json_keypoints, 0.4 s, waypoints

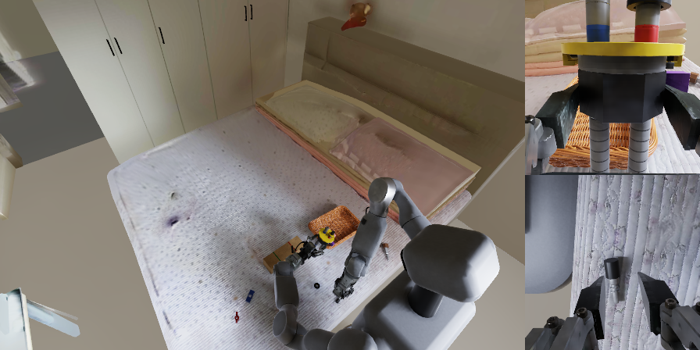R 233 -93 60, -2 12 -99, 97 23 1, 31. L 480 -205 165, 6 -100 -1, -99 -5 -13, 64. Camera 41 520 1495, 56 -40 -73, -58 -81 0
{"right": {"points": [235.5, -107.6, 179.4, 208.6, -99.0, 60.0, 258.4, -87.5, 60.5]}, "left": {"points": [473.4, -85.3, 166.2, 438.5, -207.4, 159.9, 521.6, -202.8, 171.1]}}

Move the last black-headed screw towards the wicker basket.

{"right": {"points": [228.9, -106.7, 134.6, 200.5, -101.4, 15.3, 249.9, -85.0, 15.6]}, "left": {"points": [473.2, -85.3, 166.0, 447.9, -206.9, 161.1, 511.8, -203.4, 169.7]}}
